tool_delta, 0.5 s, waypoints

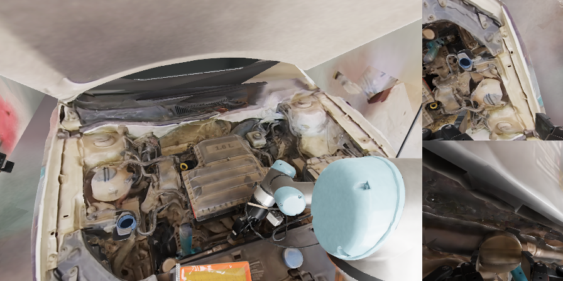R 100 790 431, -46 84 -29, -65 -54 -53, 57. L -470 342 338, 4 88 48, -100 2 4, 88. Camera 776, 0 62 78, 100 0 0

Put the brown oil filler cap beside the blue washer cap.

R507516400517501501460
